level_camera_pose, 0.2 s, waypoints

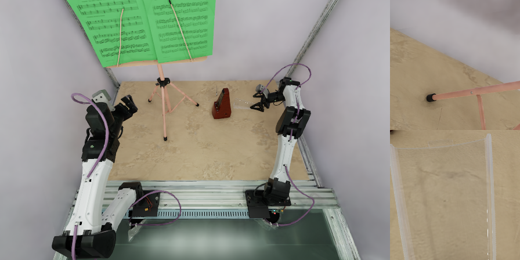R 349 794 655, -74 62 26, 34 0 94, 87. L -304 516 425, -12 28 95, 88 -41 23, 87. Camera 845, -1 87 50, 100 1 0
R587698414426562526534500594087 L424629356488528595588459523087

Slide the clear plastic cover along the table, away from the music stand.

R581701415423558526531499595087
